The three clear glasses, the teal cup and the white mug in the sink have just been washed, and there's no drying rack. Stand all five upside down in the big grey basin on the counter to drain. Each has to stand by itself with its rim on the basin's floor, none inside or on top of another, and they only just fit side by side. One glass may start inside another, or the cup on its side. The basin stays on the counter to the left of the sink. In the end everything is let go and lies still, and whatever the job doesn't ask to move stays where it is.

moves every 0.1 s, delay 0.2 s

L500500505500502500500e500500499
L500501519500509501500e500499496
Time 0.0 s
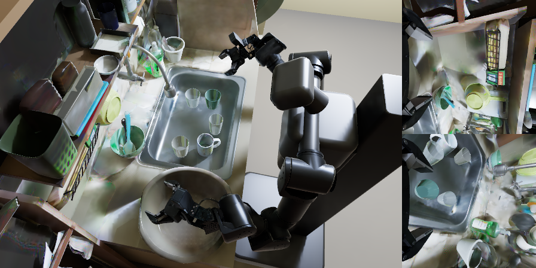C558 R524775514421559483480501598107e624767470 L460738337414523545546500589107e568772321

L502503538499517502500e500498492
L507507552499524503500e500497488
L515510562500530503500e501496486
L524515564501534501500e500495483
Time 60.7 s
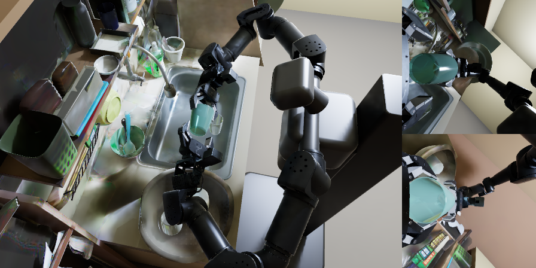C558 R502725405479501402432428514086e572710515 L501724398520500598570570486107e536719278

R500497499
R500497499
R499497499
R499498500
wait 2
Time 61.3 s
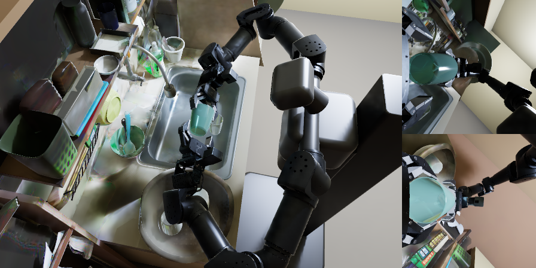C558 R502724405479501402432428514086e572710515 L501724399520500598569571486107e536719278

hold
L500501499499499501475
L500502498499498501475
L500502498499498500460
L500502500499499500466
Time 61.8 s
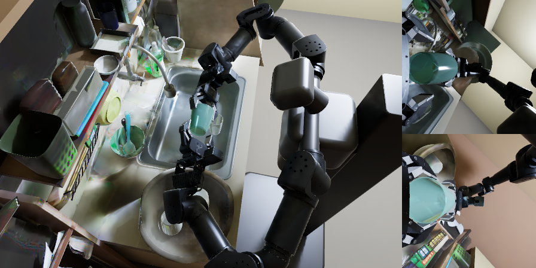C558 R502724405479500402432428514086e572710515 L501724398518500598569571487081e537718278

L500501500500500500477
L500501500500500500485
L500501500500500500485
L500501500500500500485
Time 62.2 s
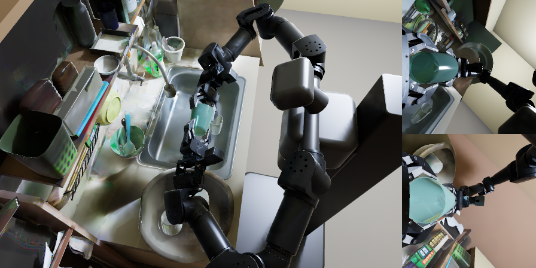C558 R502724405479500402432428514086e572710515 L501724398518501598569571487068e537718277

R501500500500499500523
R501500500500499500523
R500500500500500500518
R500501499500500500505
hold
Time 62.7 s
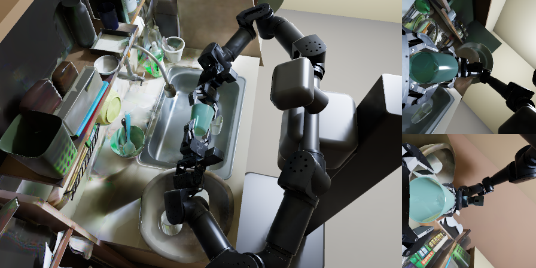C558 R502724405480500402432428514107e572710515 L501724398518501598569571487068e537718277

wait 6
L499501491
L497502483498500501490
L495508477492501503490
L496510476488502505490
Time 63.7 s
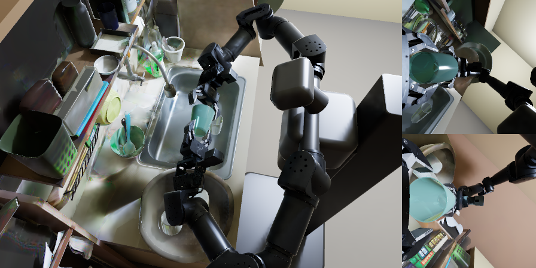C558 R502724405480500402432428514107e572710515 L501725395519502598569571486068e538717276

L495508475487502506490
L495508475487503506490
L494508475486503507490
L494508476486502507490
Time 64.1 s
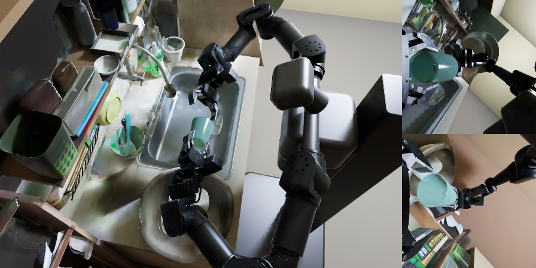C558 R502724405480500402432428514107e572710515 L500730385523522595563571469068e541712273

L495508476486502507490
L495509475486503507490
L494508475486503507490
L494508476486502507490
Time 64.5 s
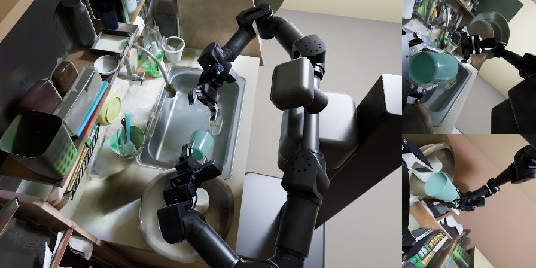C558 R502724405480500402432428514107e572710515 L499735375525543587554568451068e544708271

L495508476486502507490
L496508475486503507490
L496508476487503507490
L495508476487503506490
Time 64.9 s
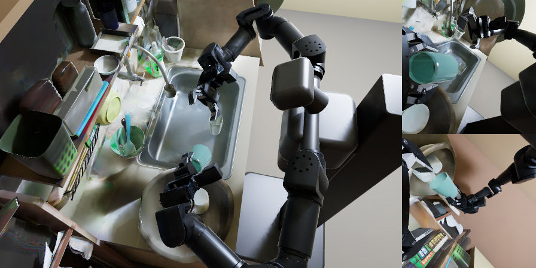C558 R502724405480500402432428514107e572710515 L498740365524563574545560434068e545705270

L495508475486503506490
L495508475486503507490
L495507476486503507490
L496508476486503507490
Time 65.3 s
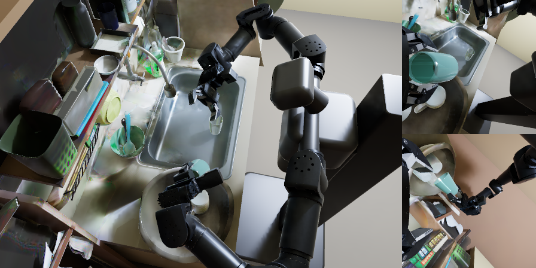C558 R502724405480500402432428514107e572710515 L496744354521579558537549421068e546704269

L496508476486503507490
L497508476486503506490
L497508477487503506490
L497508476487503507490
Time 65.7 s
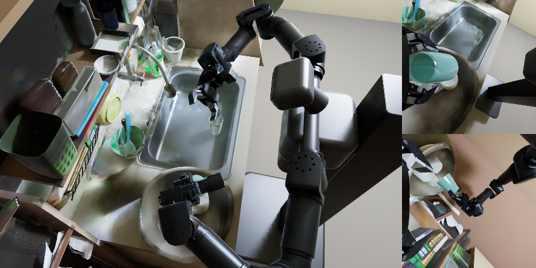C558 R502724405480500402432428514107e572710515 L495749344515591539529533410068e547703268

L497508475486504507490
L497508476486504506490
L496508477486503506490
L497508478487503506490
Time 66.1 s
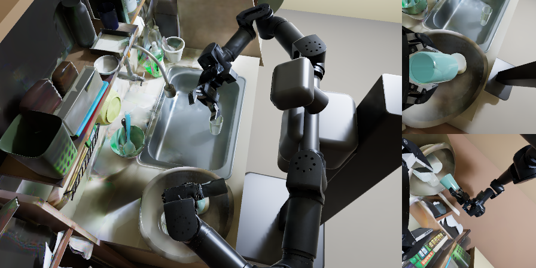C558 R502724405480500402432428514107e572710515 L494753333508598519522516404068e548702268

L499505486492502504490
L500504488494502503490
L499505487493502503490
L499505488493501502490
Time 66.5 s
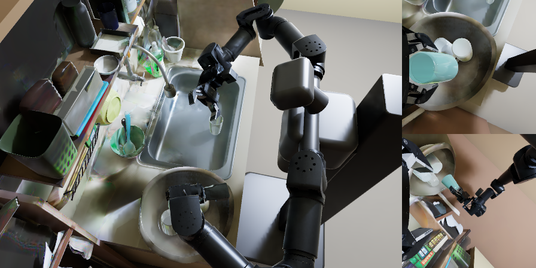C558 R502724405480500402432428514107e572710515 L492755326502600505518504402068e549702268

L500505490494501502490
L500503494497501501490
L501502494
L500503493499500500490
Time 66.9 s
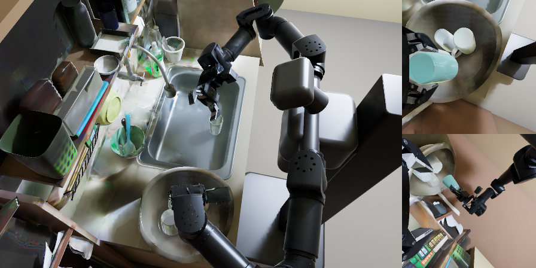C558 R502724405480500402432428514107e572710515 L492757323499600497516497401068e549701267

L500503493
L500503493498500501490
L499503493
L500502496
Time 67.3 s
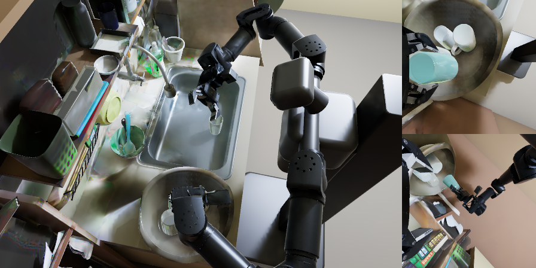C558 R502724405480500402432428514107e572710515 L492758320498600495516495401068e550701267

L500501498
hold
hold
hold
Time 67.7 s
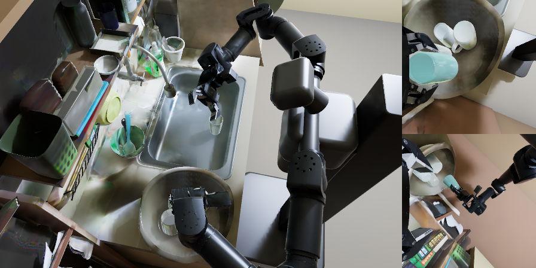C558 R502724405480500402432428514107e571710515 L492758319498600495515495401068e551701267

R501505498502500499500e499499500
R503520492508498498500e495496498
R509541485515496495500e489492496
R514560484522495493500e485488494
R520576489529494492500e482483492
R523585502534494492500e480478491
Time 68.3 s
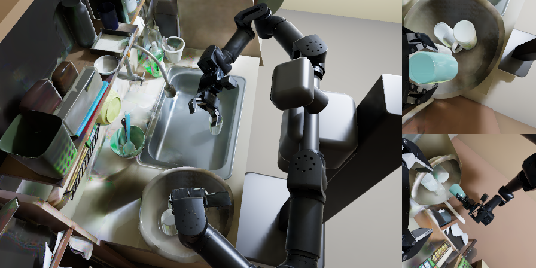C558 R505740400484521404427432498107e568707513 L492758319498600494516495401068e551701267

R525589520539494492500e479473489
R524587541542495493500e481470488
R522577561543497494500e483467488
R518563578542499495500e487465488
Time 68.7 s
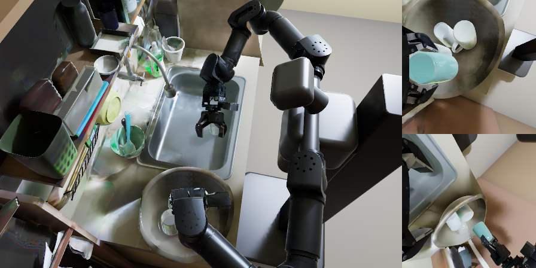C558 R514778408495570429421454460107e561698509 L492758319498600494516495401068e551701267

R512546588539500497500e490465488
R508529589536501498500e493468489
R505514581531502499500e496472491
R503504563523503500500e498478493
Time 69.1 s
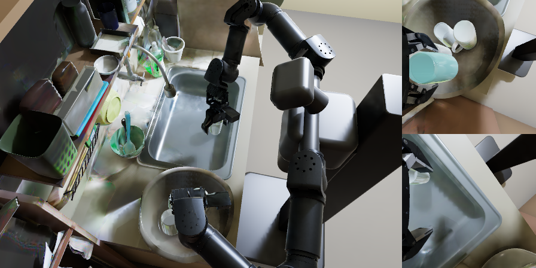C558 R520800447500599483418490443107e556685505 L492758319498600494516495401068e551701267

R502500538513502500500e500486496
R501499515505500500500e500494498
R500499504
hold
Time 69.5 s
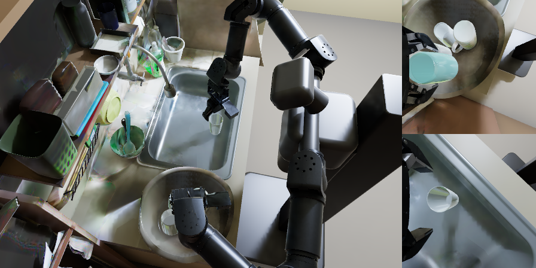C558 R521801460500600499417499444107e555680503 L492758319498600494516495401068e551701267

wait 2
R500511501e495507498
R500532501e486522494
R503539500e484527492
R506524499e491517495
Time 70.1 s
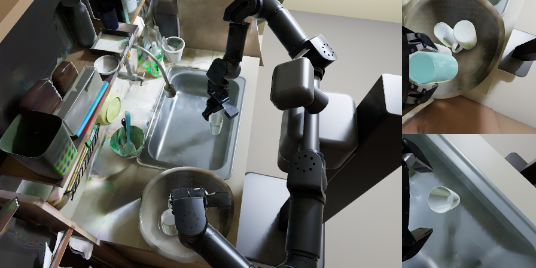C558 R520806461498600500417499444107e554682502 L492758319498600494516495401068e551701267

R503508499
hold
hold
hold
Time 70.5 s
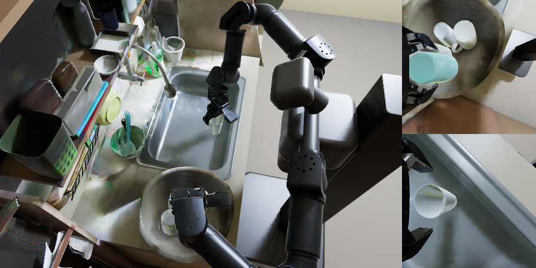C558 R521812461500600500417500444107e550687500 L492758319498600494516495401068e551701267

hold
R499505499500500500493 L501505500
R499509499500500500493 L501510499
R500511499500500500495 L502513499
R501511500 L502513500500500498490
R501506500500500500460 L502513500
R501502500500500500460 L501513500
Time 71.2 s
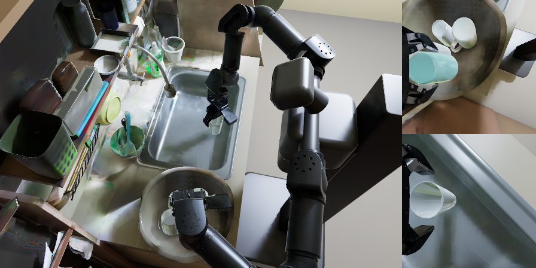C558 R521815460499600500417499444100e549689500 L492763318499600494516495401068e551701267

R500500500500500500463 L502513500
R500500500500500500483 L502512501
R500500500500500500485 L501512501
R500500500500500500485 L501513501
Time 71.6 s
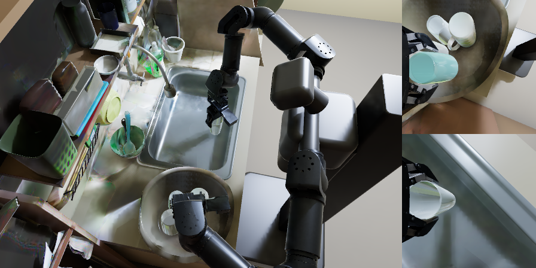C558 R521816460499600500417499444070e549690500 L492768318499600494516495401068e551702267

R500497500500500500485 L501513501
R500494500 L501513501
R500489500 L500513501
R499486501 L500513500
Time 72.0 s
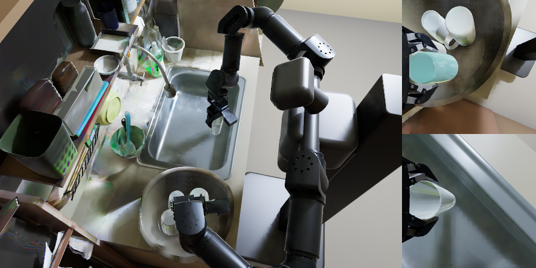C558 R521815460499600500418499443070e550689500 L492773318499600494516495401068e550703267

R499485500 L501513501
R499486500 L501513501
R499486499 L501513501
R498485498 L500513501
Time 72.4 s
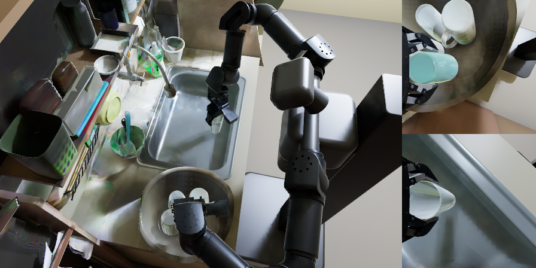C558 R521809460500600500418500443070e551685501 L492779318499600494516495401068e549705267

R498485497498501501490 L501513501
R497486496496501501490 L501513501
R498486495495500501490 L501512501
R497486495494500501490 L500511501
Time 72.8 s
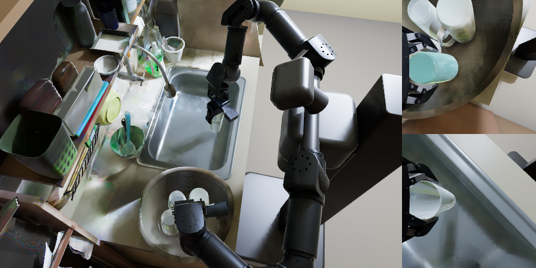C558 R521805458499600497417498444070e554683502 L492783318499600494516495401068e549706268

R497487495494500502490 L500510501
R496487495494501502490 L500509501
R497488493494501501490 L501505501
R496488492494501502490 L501502501
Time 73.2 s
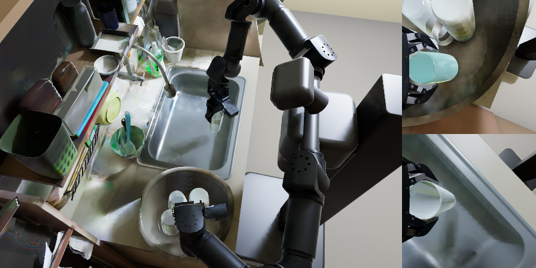C558 R520800456498599489418492444070e558681505 L492787318499600494516495401068e548707268

R496488491494500502490 L500500501500500499515
R496488491493500502490 L500500501500500499515
R496488491493500502490 L500500501500500500513
R495488492494501502490
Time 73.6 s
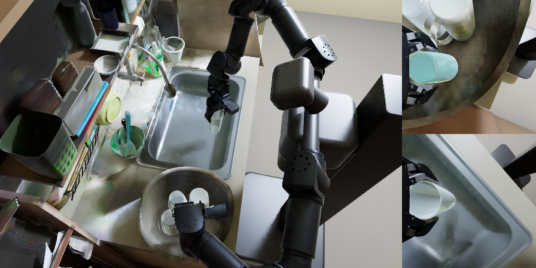C558 R519795452496598479418485445070e562680508 L492788318500600494516495401080e548707268

R494487491494501502490 L500493500
R495487489493500502490 L500486500
R493480483488500503490 L499472501
R491473477484501503490 L498462503
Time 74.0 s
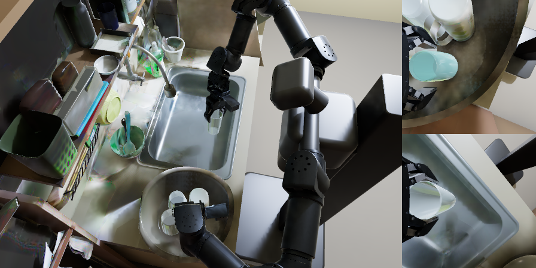C558 R518791448494596472418479446070e565681510 L493785318501600494516494401082e548706268

R489471477483501504490 L497462511506499499524
R490472478484500504490 L499466519512498496524
R492475481486501503490 L499474521515496495518
R492478482487501503490 L499480523516495495505
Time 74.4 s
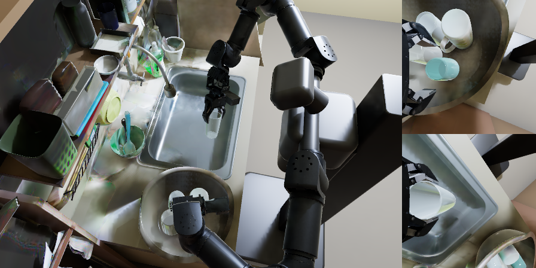C558 R515781439490586451420464453070e570682513 L494772323505600503517502402102e549704268

R493479482487501503490 L501482524516496493500
R493479482487501503490 L501482525517496493500
R494478481487500503490 L500483526517496494500
R494478482487500503490 L501484525517496494500
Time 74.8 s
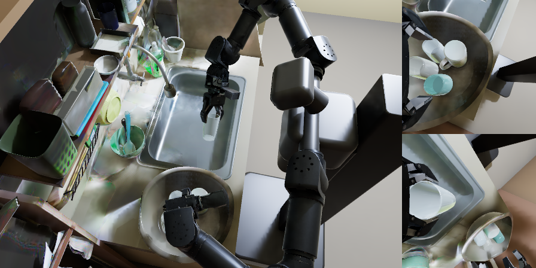C558 R512772431486575436421453461070e572684515 L495764334514595528525524406107e549704268

R493478482487500503490 L502484525517496493500
R493479482487501502490 L502484524517496492500
R494479482487501502490 L503485525517496492500
R495479482487500502490 L503486525516496493500
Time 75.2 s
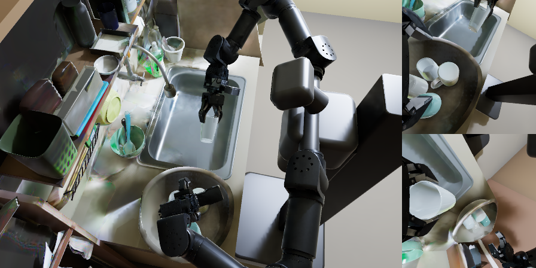C558 R510763423484562423423443471070e572686515 L495756345520583552534544417107e548705268

R494478481487500503490 L503485525517496493500
R494479481487500503490 L503485525517496492500
R495479481487499502490 L504486525516496492500
R495479482487500502490 L504486525517497492500
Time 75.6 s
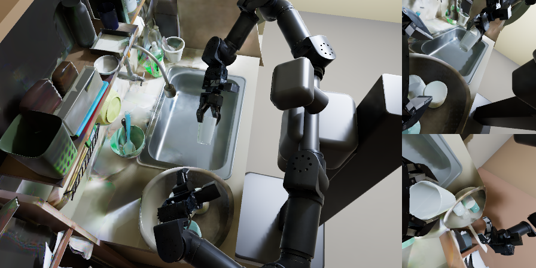C558 R507754416481545413426435482070e570689515 L496749355524564573544560433107e547706269

R494479481487500502490 L504485525517497492500
R495479481487500502490 L503486525517496492500
R495479481487500503490 L504485525517496493500
R495479481487499503490 L505486526517497492500
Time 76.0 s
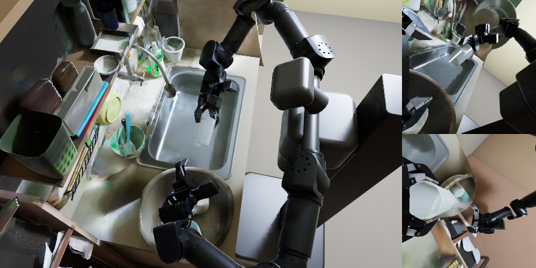C558 R505746408480528406428431495070e566692513 L497742366524541588554569453107e545709270

R495479481487499502490 L505485526517497492500e497518505
R495479481487500502490 L505486525517497492500e497519506
R495479481489500502490 L504485525516497492500
R495479481490499502490 L505485525515497493500
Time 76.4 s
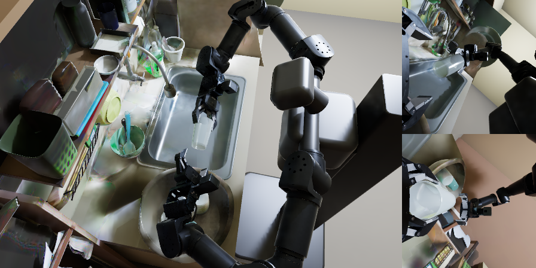C558 R503737401479509403431428508070e561695510 L498735377522515596564572474107e543714272

R497484486494499501490 L504489519509498496500
R498490491 L504495512503500498500
R499494496 L501496506
R500495498 L501497502
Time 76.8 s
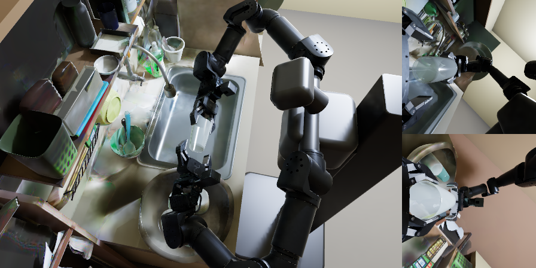C558 R501732395480501402432428513070e557697507 L499731384519500598569571486107e542718274

R500497500
R500497500
R500497500
R500497500
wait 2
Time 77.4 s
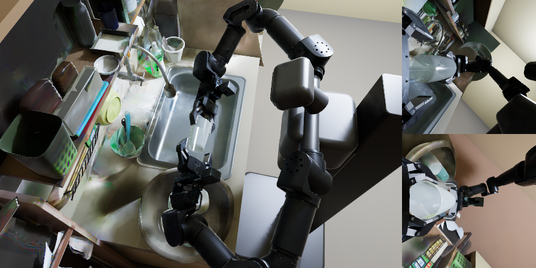C558 R501731395480501402432428513070e557696507 L500730385520500598570571486107e542719274

hold
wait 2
L499502501500500500467
L499503501500499500467
L499503501500500500460
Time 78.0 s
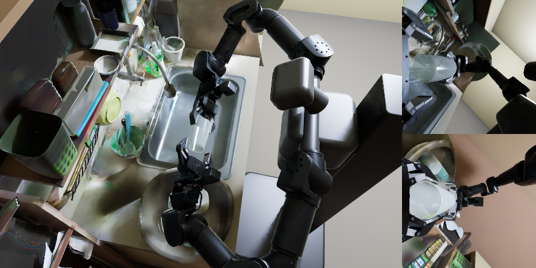C558 R501730395480501402432428513070e557696507 L499730385520499598570571487101e542719274

L500502501500500500463
L500501501500500500474
L500501500500500500486
L500501500500500500486
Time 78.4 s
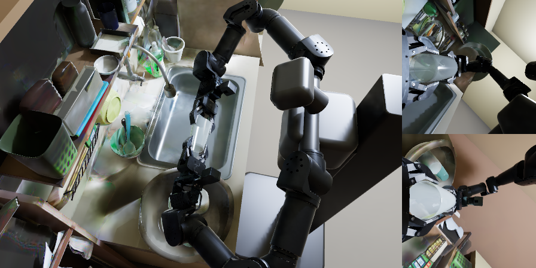C558 R501730395480501402432428514070e557696507 L499731385519500598569571487059e542719274

L500500500500500500486
R500501499500500500538
R500501500500500500538
R500501500500500500530
R500502500500501500511
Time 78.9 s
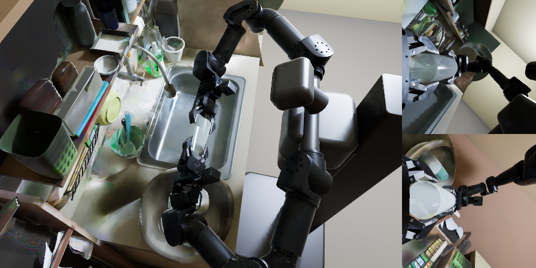C558 R501730395480500402432428514096e557696507 L499731385519500598569571487060e542719274

hold
hold
hold
hold
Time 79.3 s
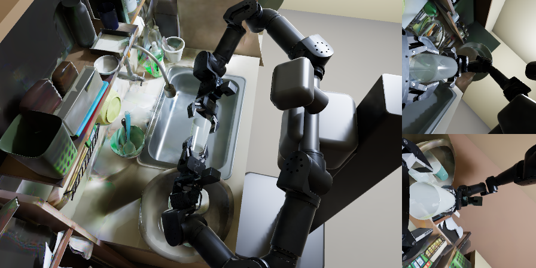C558 R501730395480500402432428514107e557696507 L499731385519500598569571487060e542718274

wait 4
L500502491498499500490
L499503483496498499490
L500506480490496498490
L503509481485494497490
L505508481483493497490
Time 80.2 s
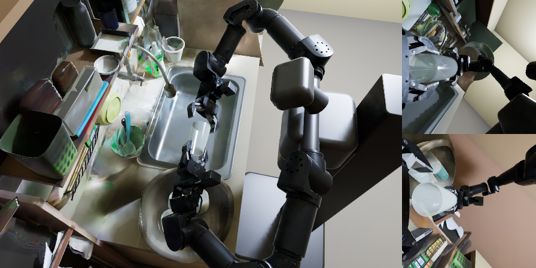C558 R501730395479500402432428514107e557696507 L499732380516507598571569484060e546714271

L505507482483494497490
L505506482483494498490
L504506482483493498490
L505506482483493498490
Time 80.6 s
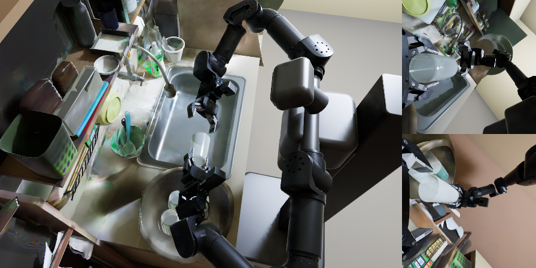C558 R501730395479500402432428514107e557696507 L500737372507531595576560475060e555702265

L505507482483494498490
L504506482483494497490
L504506482483493497490
L504506483483493498490
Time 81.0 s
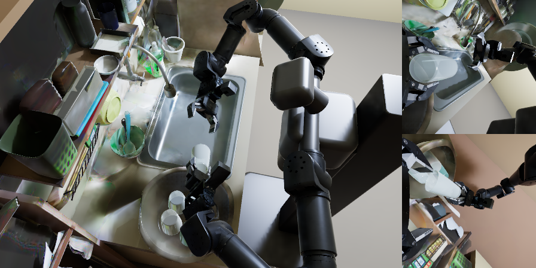C558 R501730395479500402432428514107e557696507 L502741364501553585582548469060e563693263

L504506483483494498490
L504506483483494498490
L504506482484493498490
L504506482484494498490
